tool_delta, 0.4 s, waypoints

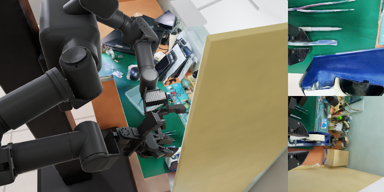R 102 779 433, 74 60 29, 36 0 -93, 33. L 65 961 532, 10 91 -41, 22 -42 -88, 14. Camera 988, 0 75 66, 100 1 0

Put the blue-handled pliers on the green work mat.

R500500500500500500499 L499500495500500500502
